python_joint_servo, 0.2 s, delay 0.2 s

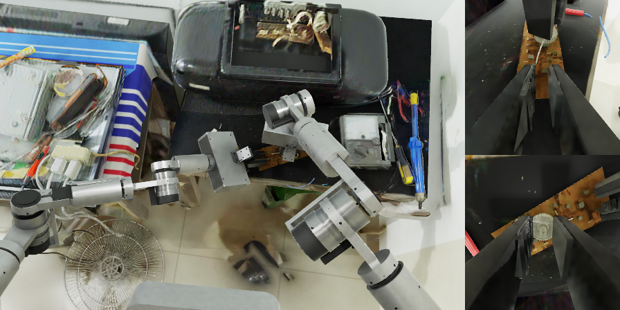R joints -125 -109 75 -49 23 -55 34, 512 -137 39, 0 0 -100, 11 99 0, 20. L joints -3 73 -13 -63 -44 21 -13, 488 -65 21, 31 -74 -60, -92 -39 0, 13. Camera 131 -26 1155, 30 3 -95, 9 -100 0
right.servo_j([-2.186, -1.910, 1.301, -0.860, 0.400, -0.962, 0.594])
right.gripper.move(0.020)
left.servo_j([-0.050, 1.266, -0.229, -1.097, -0.775, 0.365, -0.229])
left.gripper.move(0.013)

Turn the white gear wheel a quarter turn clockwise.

right.servo_j([-2.179, -1.908, 1.312, -0.869, 0.393, -0.956, 0.597])
right.gripper.move(0.009)
left.gripper.move(0.012)
